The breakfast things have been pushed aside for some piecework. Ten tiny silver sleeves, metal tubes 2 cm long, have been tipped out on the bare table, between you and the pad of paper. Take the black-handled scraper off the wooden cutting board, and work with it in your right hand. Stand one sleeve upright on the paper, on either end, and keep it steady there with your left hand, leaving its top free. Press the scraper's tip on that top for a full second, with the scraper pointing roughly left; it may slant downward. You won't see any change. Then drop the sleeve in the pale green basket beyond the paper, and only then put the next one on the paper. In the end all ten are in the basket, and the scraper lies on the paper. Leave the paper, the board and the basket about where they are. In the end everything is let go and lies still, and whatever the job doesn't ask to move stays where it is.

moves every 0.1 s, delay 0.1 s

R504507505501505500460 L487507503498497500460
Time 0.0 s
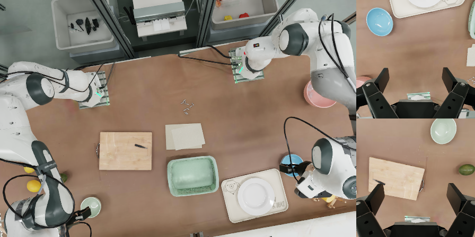C586 R397736164501600500402501479088e367680279 L628742210502600503400502497088e620678327

R508513510501510500460 L475515506497493500460
R512519514502514500460 L463521510495490500460
R512517513501512500470 L465518512496492500460
R513517516500513500486 L463516517495491500461
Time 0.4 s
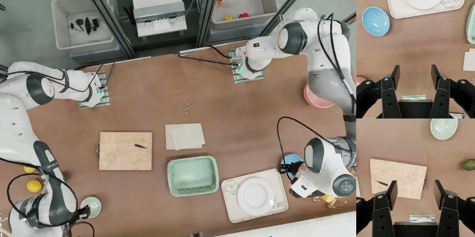C586 R398741166500600503401500489047e368680279 L620747209502600501401503490045e619678329

R513516518500514500493 L463515518494490500472
R514517521500516500500 L461517519493489500487
R512512519500513499500 L468514518494491500500
R512513520500513499500 L467515518495490500500
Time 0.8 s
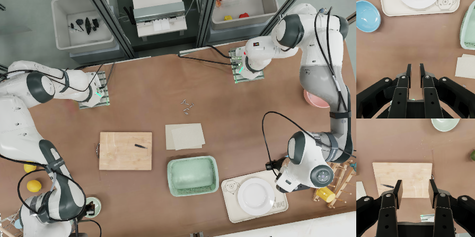C586 R402747169499600505400499503041e368679281 L609753212503600497402502481017e617677333

R512514520500514499500 L466516518494489500500
R514516521500516498500 L462518517494488499500
R513513519500513498500 L469514515495491499500
R514513520500514498500 L469515516494491499500
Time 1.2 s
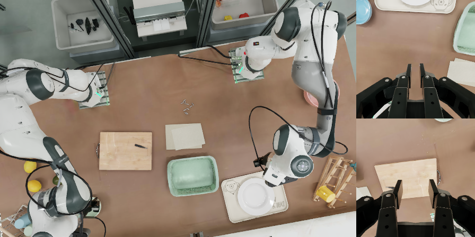C586 R404752172499600506401498516041e368679283 L598759216503600494404502471017e615676337

R515514521500515497500 L469515515494490498500
R517516522500517497500 L467517516493489498500
R514512520500514497500 L473513514494491497500
R514513521500514497500 L473513514494491496500
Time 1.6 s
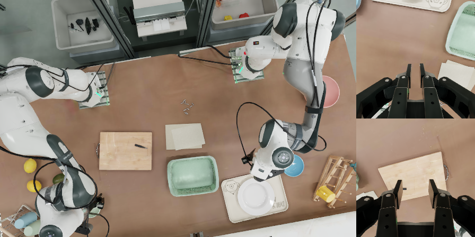C586 R408758176500600507405498530041e368678284 L587765219504599490407500462017e613676340

R514513521500515497500 L473514514494490496500
R516516522500516497500 L469516514493489496500
R514512519500513497500 L475512512494492497500
R514513520500514497500 L474513512494492496500
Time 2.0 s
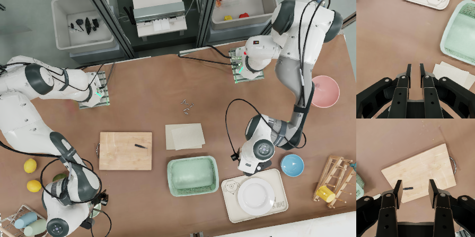C586 R410762180502600508409498541041e368678286 L578770222506599488411500454017e612675340

R514513520500515497500 L473514511494491496500
R515515522500517497500 L468517510493489496500
R513511519500514497500 L473515508494491497500
R514512520500514497500 L471518508495492497500
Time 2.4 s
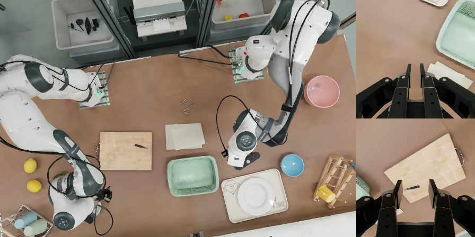C586 R414769184503600509417498555041e368677287 L568776226511598484416500445017e610676341

R514513520500515497500 L470520507495491497500
R515515521500516496500 L466522508494490496500
R513511519500514497500 L471519506495492497500
R513512519500514497500 L469520508495492496500
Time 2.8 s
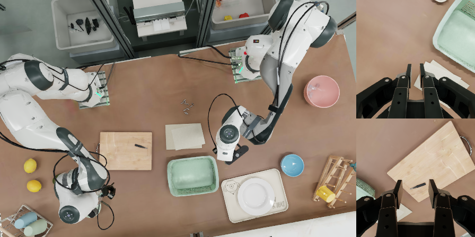C586 R417774187506599510425498566041e368677289 L558782230515597482422501438017e608676338

R514512520500515497500 L470520509494491496500
R515514521500517496500 L466522511494489495500
R513511519500514497500 L471518509495492496500
R512511519500514497500 L471518512494492496500
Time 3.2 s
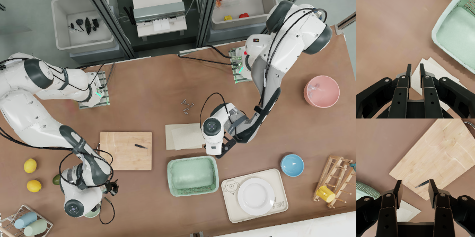C586 R420779191508599510434498575041e369677289 L551788234520596479427501431017e606677335

R513512520499515497500 L472518513494491494500
R515514521499517496500 L470520516493489493500
R512510519499514497500 L474516513495491494500
R512511520500514497500 L474517515495492493500
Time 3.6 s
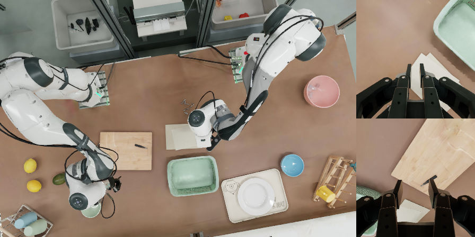C586 R424785195510599509446498584041e369677291 L541795242528593476435500424017e602679330

R512511519500515496500 L475517517494491492500
R514513520500517496500 L474519520493490491500
R511510518499514497500 L477515517494492492500
R511511519499514497500 L478516519494492491500
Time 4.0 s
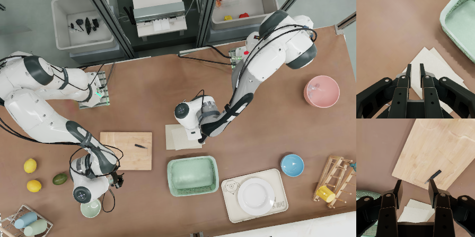C586 R427791198513599508458498591041e369676292 L535801249536590474441501419017e597682325

R512511519499516497500 L480517521493491490500
R513513520499517496500 L479519524492491489500
R511509518499514497500 L481516520493493491500
R511510519499514497500 L481517522493493491500
